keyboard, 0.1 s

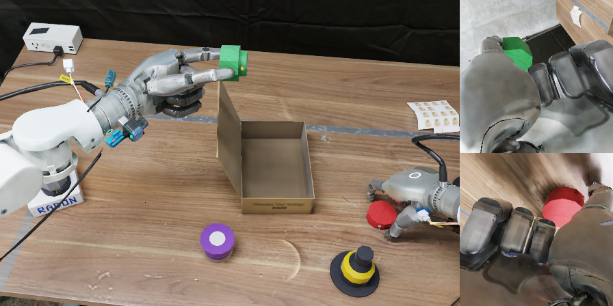R 317 836 471, 0 100 2, 21 2 -98, 76, tips -52 -124 234, -49 -213 234, -13 -144 130, 6 -146 130, 25 -150 123. L 0 487 528, 99 -4 -9, 10 44 89, 48, tips -40 135 237, -40 193 237, -12 143 138, 9 144 134, 28 149 125. Camera 849, 0 80 60, 100 0 0

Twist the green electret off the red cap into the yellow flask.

R> r3 z3 L> x48
